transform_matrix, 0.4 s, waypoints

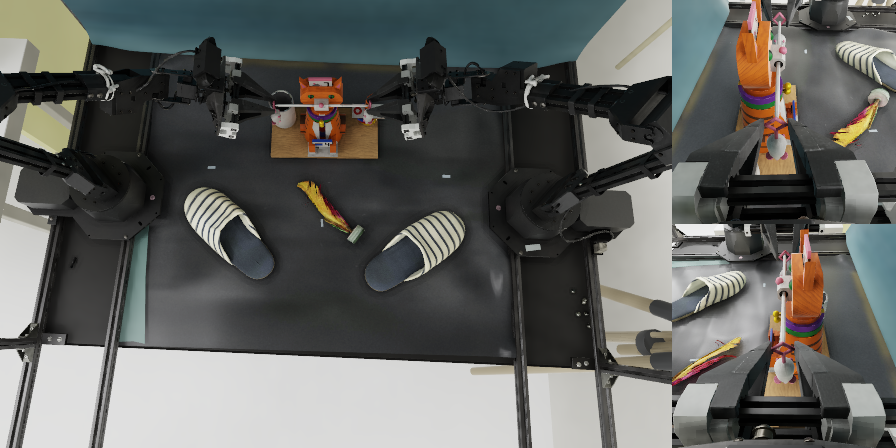R 159 -86 182, -3 94 -33, 100 3 -3, 20. L 155 118 172, 4 -94 -35, -100 -5 1, 21. Camera -269 -23 943, 23 0 -97, 4 -100 1
right matrix: 0.015 0.999 -0.035 0.159 0.327 0.028 0.945 -0.086 0.945 -0.025 -0.326 0.182; gripper: 0.020
left matrix: 0.028 -0.999 0.038 0.155 -0.350 -0.046 -0.935 0.118 0.936 0.013 -0.351 0.172; gripper: 0.021

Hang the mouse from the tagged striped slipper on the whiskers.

right matrix: 0.015 0.999 -0.037 0.158 0.326 0.030 0.945 -0.072 0.945 -0.026 -0.325 0.180; gripper: 0.009
left matrix: 0.029 -0.999 0.037 0.155 -0.349 -0.044 -0.936 0.103 0.937 0.014 -0.350 0.173; gripper: 0.009
